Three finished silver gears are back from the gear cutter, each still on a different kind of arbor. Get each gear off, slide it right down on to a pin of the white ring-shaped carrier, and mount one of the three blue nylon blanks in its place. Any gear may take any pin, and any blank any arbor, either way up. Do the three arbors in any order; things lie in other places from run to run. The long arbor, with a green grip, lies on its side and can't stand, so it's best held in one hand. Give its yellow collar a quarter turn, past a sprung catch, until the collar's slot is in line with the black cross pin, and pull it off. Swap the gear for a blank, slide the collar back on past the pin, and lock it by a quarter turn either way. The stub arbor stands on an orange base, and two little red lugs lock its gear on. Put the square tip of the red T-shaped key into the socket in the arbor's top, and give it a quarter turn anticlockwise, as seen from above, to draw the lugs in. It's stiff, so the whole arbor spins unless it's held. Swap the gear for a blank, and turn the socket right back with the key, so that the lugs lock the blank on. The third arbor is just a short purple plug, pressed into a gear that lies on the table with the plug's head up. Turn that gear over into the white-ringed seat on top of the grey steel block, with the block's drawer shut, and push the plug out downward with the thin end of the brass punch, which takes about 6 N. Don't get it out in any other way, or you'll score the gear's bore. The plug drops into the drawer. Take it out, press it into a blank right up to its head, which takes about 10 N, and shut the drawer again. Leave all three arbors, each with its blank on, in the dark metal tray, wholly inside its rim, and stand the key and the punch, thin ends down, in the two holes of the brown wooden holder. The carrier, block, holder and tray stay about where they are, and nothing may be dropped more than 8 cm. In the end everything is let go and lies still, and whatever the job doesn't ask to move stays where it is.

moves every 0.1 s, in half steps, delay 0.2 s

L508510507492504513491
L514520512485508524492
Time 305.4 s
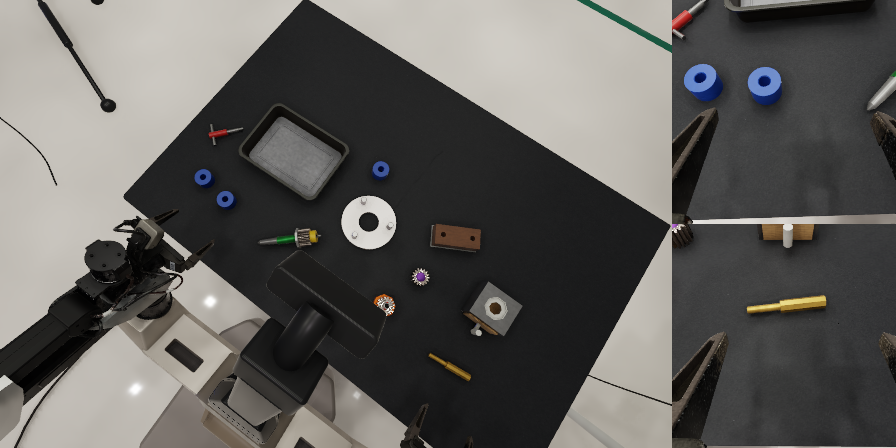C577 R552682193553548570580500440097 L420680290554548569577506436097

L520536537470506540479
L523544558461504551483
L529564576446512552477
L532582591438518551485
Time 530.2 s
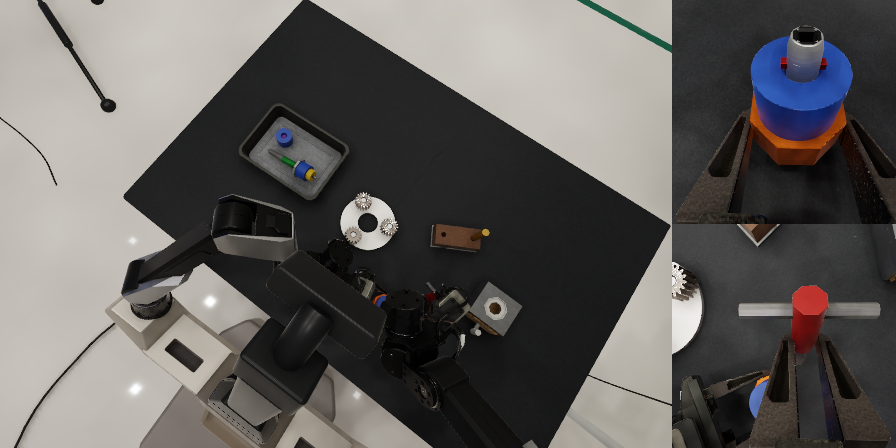C577 R546678252544576548565510425014 L525708246584535459458496409050

R632486500507496500490 L502510499
R595492504504492499490
R564498505502490499490
R525502507501492502490
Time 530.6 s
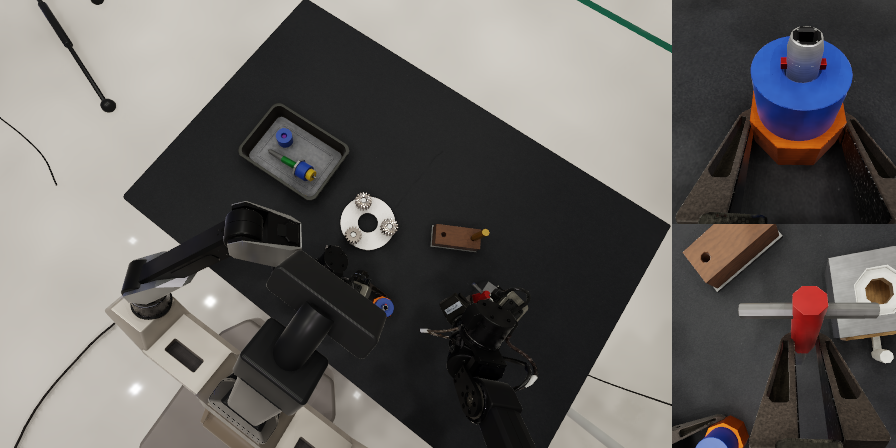C577 R570678251540576551569511429014 L525711245586533461459498409050

R511504502
R498504504
R498504504
R500504503
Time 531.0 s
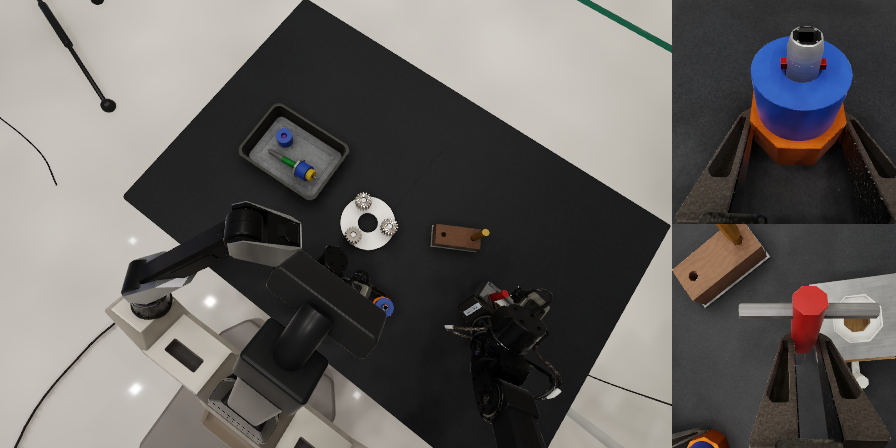C577 R576677251539575553572512432014 L525711245586533461459498409050

R500504503
R498502501
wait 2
L500500503500500500514
L498500501500500500514
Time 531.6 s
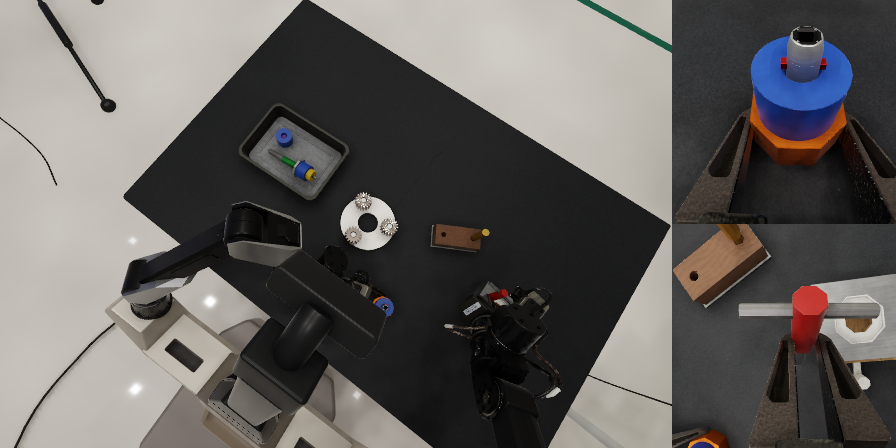C577 R576678252538575554572512432014 L525711245586533461460498409050

L500500500500500500513
L499504498
L499504498
hold
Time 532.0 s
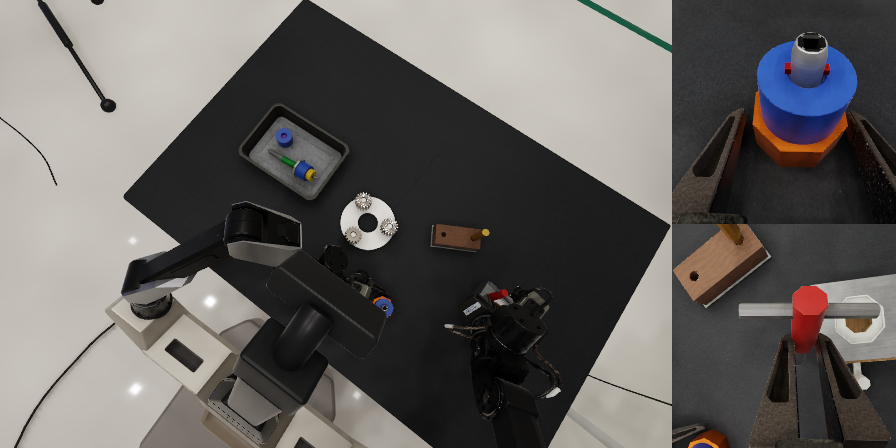C577 R576678252538575554572512432014 L526711246587532462460499408062

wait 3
L495484506
L490468513
L495460514502498499500
L503462510504498502500
L505474504506498508500
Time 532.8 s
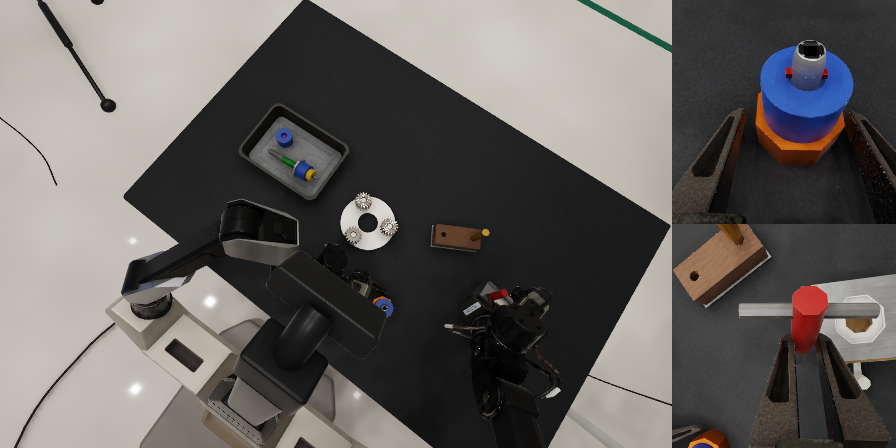C577 R576678252538575554572512432014 L525708247586533461460499409063

L507474500507500512500
L510474493513500530500
L512474489519500546500
L515466484525502554500
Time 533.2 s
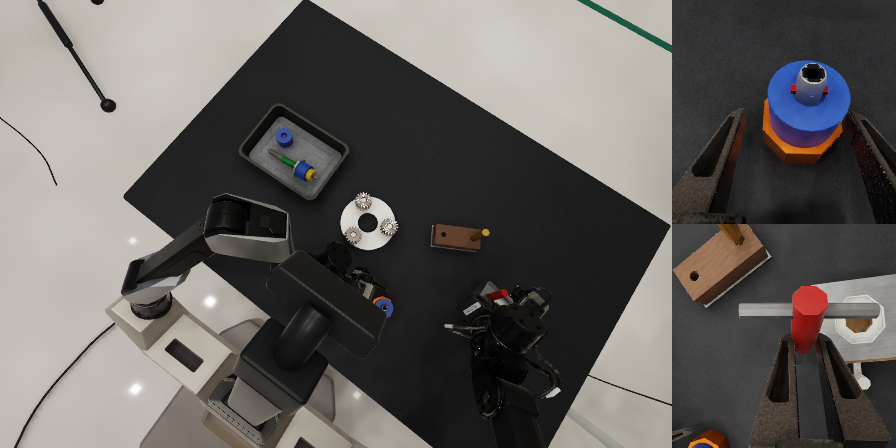C577 R576678252538575554572512432014 L524707247582545464460498408063

L519468489528502559500
L506482495525498554500
L498494501523496548500
L496506495513500528500
